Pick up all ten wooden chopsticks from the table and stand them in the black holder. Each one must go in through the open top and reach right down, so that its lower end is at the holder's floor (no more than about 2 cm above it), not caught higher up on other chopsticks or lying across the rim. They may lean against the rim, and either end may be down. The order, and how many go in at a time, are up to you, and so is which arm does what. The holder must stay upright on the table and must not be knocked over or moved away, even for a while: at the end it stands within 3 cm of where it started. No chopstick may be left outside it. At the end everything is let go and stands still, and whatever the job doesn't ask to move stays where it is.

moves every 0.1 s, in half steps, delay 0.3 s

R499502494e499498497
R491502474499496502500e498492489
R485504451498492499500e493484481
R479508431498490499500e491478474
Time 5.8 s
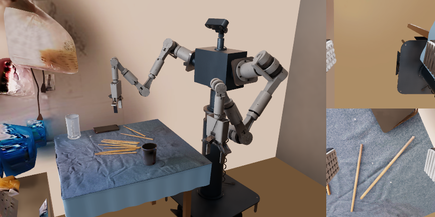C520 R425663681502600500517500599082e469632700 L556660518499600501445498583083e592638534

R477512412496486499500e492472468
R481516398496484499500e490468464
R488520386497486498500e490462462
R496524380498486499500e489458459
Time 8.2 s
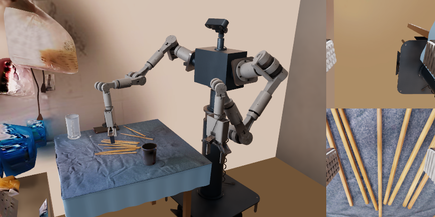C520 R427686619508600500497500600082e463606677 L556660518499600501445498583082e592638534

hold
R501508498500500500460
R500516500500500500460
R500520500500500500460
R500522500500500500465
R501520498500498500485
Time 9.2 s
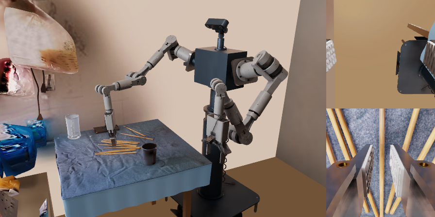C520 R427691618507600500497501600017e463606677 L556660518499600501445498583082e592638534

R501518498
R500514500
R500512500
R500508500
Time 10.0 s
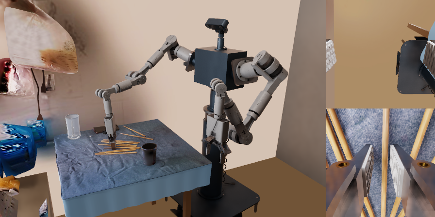C520 R426697617506600499497501600017e463604675 L556660518499600501445498583082e592638534

R500498500500500500483
R500500500500500500490
hold
hold
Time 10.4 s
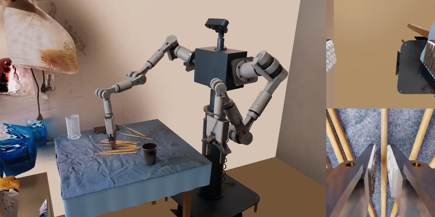C520 R426696617507600499497501600008e463604675 L556660518499600501445498583082e592638534

hold
R500490500
R500480500
R498474499
R498472499
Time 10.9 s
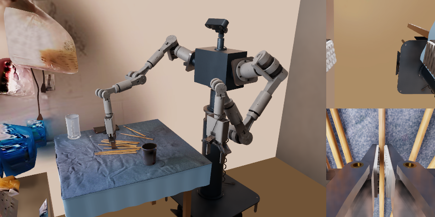C520 R426696617507600499497501600004e463604676 L556660518499600501445498583082e592638534

R498472499
R500472500
R500472500
R500486500
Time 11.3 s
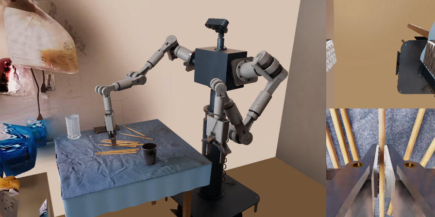C520 R427691617507600499496501600004e464605676 L556660518499600501445498583082e592638534

hold
hold
hold
R501498496e501500498
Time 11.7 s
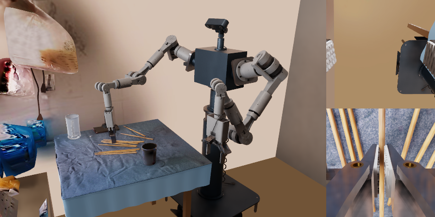C520 R427686616507600499496501600004e463605676 L556660518499600501445498583082e592638534

R507496486496492499496e503504499
R515492471488484499496e506512502
R522490457482478498496e511516502
R532486445478470497496e513516499
R538478436475464498496e514518500
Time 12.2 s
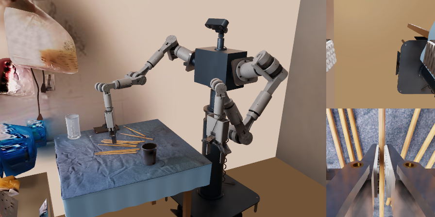C520 R428686615508600497493503600004e464606676 L556660518499600501445498583082e592638534

R543470428471460500496e517520499
R550462422464456503496e521526502
R555454421461452505496e524530504
R558446424459452507496e525528502
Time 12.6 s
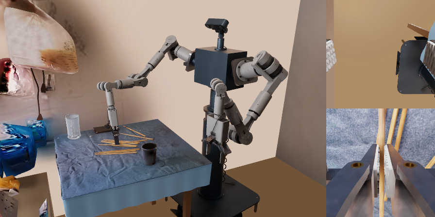C520 R435682603511598482469520593004e466609677 L556660518499600501445498583082e592638534

R563436424457450510496e525528502
R564426430455450513496e527528503
R564418437453450516496e528530505
R564414444451452520496e530530506
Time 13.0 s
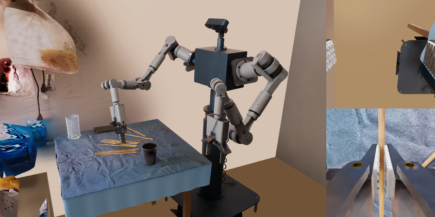C520 R447671585518590459437542565004e471615677 L556660518499600501445498583082e592638534

R564410454451456523496e532530507
R563406463452460525496e530528506
R558404471452462525496e528524505
R554408481454466525496e527520503
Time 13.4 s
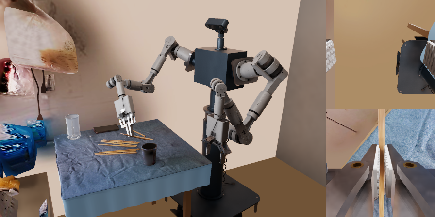C520 R460653572526574438414547520004e477621678 L556660518499600501445498583082e592638534

R549412487457472524496e526520505
R545418494460476524496e524518504
R539428500464480522496e521516505
R534438503469484520496e519512503
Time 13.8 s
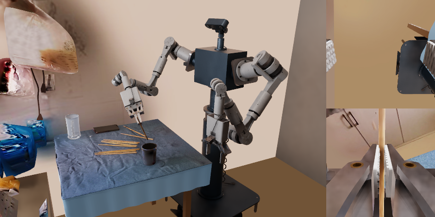C520 R473632566533555423406529480004e483626679 L556660518499600501445498583082e592638534

R527452506477488516496e515510503
R518464505483490510496e509506501
R509480504490494508496e504504501
R504492501e504502501
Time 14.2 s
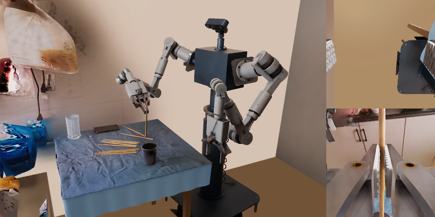C520 R481618566537540416408507462004e487629680 L556660518499600501445498583082e592638534

hold
hold
hold
hold
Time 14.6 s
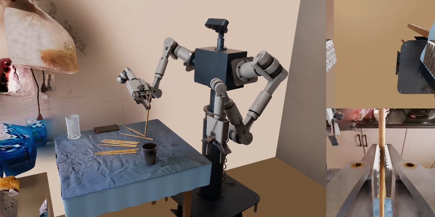C520 R482613567538536415409500459004e488630680 L556660518499600501445498583082e592638534

R497522498e506508506
R493576493498500499496e520526521
R493636493e533544537
R496676502e539548546
R503670509e539542543
R507618512e527528528
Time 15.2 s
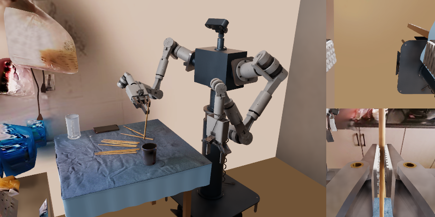C520 R481623566538535414409498459004e491633683 L556660518499600501445498583082e592638534

R506548506e511510512
R502508501
hold
hold
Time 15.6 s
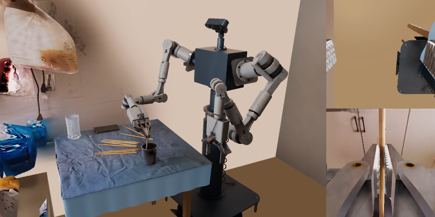C520 R481653567538536415409501459004e497640691 L556660518499600501445498583082e592638534

hold
R499500502502500501518
R498500503502500501518
R499498502500500500516e473506523
R499500502500500500505e474506524
R497506505
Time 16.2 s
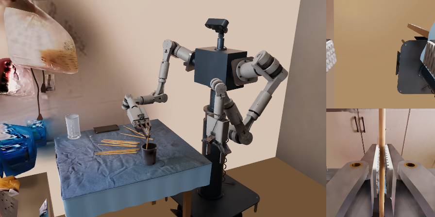C520 R481653567538536415409501459011e497641691 L556660518499600501445498583082e592638534

hold
hold
hold
hold
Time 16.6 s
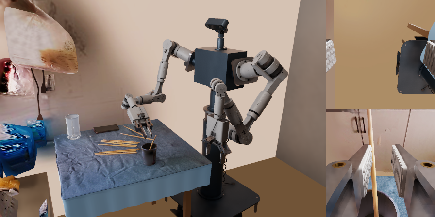C520 R481652567538536415409500459021e494641693 L556660518499600501445498583082e592638534

R511504505503496502500e496500502
R542518523510484514500e487498506
R571540552522468529500e476496510
R582564586534456542500e462492513
R571584620542452552500e453488516
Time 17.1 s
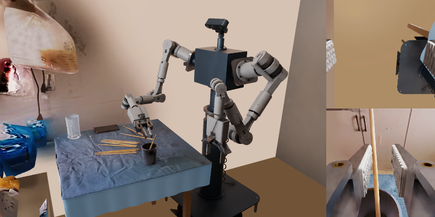C520 R484654569540538417410499456021e493641694 L556660518499600501445498583082e592638534

R540598652549452560500e445486521
R500598676555456566500e441482523
R457580686555462568500e439478522
R428554683551470568500e444478523
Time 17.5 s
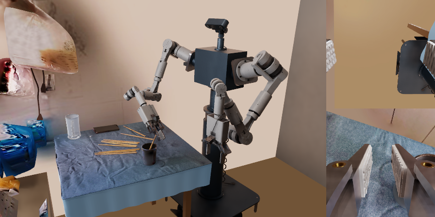C520 R500669590545572447431490428021e486640697 L556660518499600501445498583082e592638534

R412528667545480562500e448478523
R415508638536488553500e456480519
R429494602525492541500e466482515
R458492559513494523500e479490510
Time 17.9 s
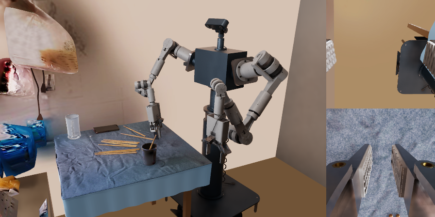C520 R490685630510599491457496410021e475636702 L556660518499600501445498583082e592638534

R484496520504498508500e492496504
R498500503
hold
hold
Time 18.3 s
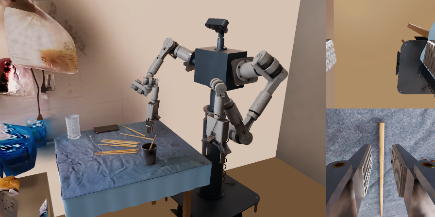C520 R479684648486599507462501408021e468633704 L556660518499600501445498583082e592638534

hold
R499512502
R499524502
R499528502
R499522502
R499522502
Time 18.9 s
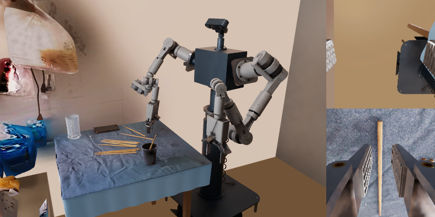C520 R478685648485599507462501407021e468633705 L556660518499600501445498583082e592638534

R500526500
R501528503
R501520503
R499516502
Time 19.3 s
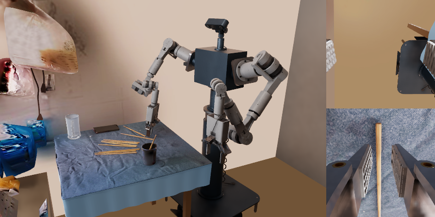C520 R478690648485599507462500408021e469634707 L556660518499600501445498583082e592638534

R500516500
R502516501e496498502
R502514501e493496503
R499510502
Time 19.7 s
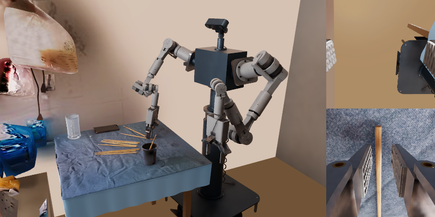C520 R478694648485599507462501408021e470635708 L556660518499600501445498583082e592638534

R499508502
R499500502
R498492499
R499496497499500502479
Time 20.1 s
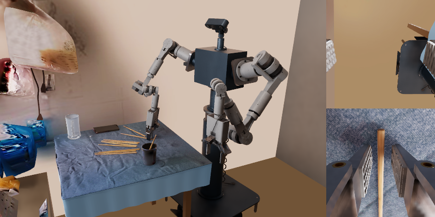C520 R478697648485599507462501407021e469635709 L556660518499600501445498583082e592638534

R500500500500500500479
R502500501500500500489
R500500500500500500496
hold
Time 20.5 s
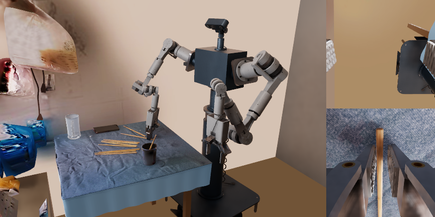C520 R478696648485599507462501407009e469635709 L556660518499600501445498583082e592638534

hold
R500490500
R500480500
R500476500
R498472499
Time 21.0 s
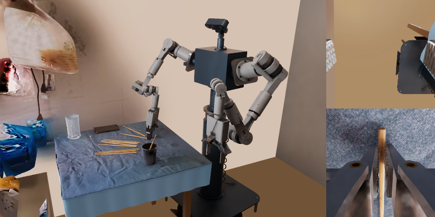C520 R478696648485599507462501407005e469635709 L556660518499600501445498583082e592638534

R498470499
R499472497
R501472498
R500482500
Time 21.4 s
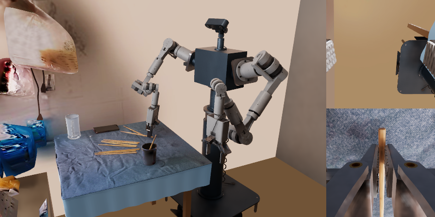C520 R478692649485599508462501407005e468634708 L556660518499600501445498583082e592638534

R498494499
hold
hold
hold
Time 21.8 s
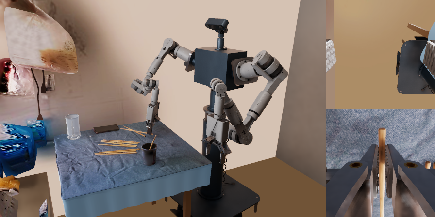C520 R478687649485599507463501407005e467632706 L556660518499600501445498583082e592638534

R504496486497504498495e502498494
R517484446487510487495e505494479
R534462395476518472495e507488464
R547430351463526458495e512482450
R552394318452530449495e513478441
R551354303448534441495e515472438
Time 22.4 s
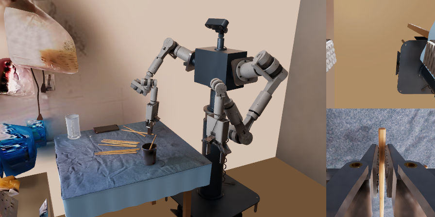C520 R480684641493600501457498410005e468631703 L556660518499600501445498583082e592638534

R542316304445534434495e516468433
R525290319445534432496e518466437
R507284350451532433495e516466443
R490298385458524441495e515468452
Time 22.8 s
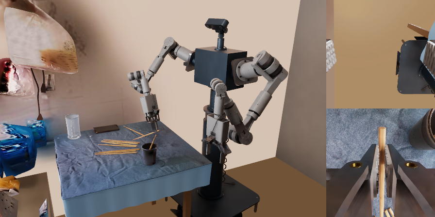C520 R491659602528589464435490425005e470627692 L556660518499600501445498583082e592638534

R482340423468518454496e513474463
R486402457480512472496e509486480
R496464485492504490496e503494492
R499494497
